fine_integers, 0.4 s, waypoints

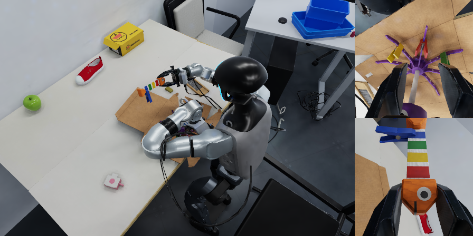R 388 -29 194, 45 89 -2, 46 -22 86, 34. L 148 52 129, 5 -14 -99, 25 96 -12, 37. Camera -145 516 958, 37 -46 -81, -78 -63 0
38787,-2868,19358,-10546,-19375,-21711,3372,14780,5172,12859,3777,30465,-2049,3684

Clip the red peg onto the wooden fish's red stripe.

38795,-2872,19371,-10549,-19366,-21723,1956,15840,4309,10150,6203,29110,-526,3776
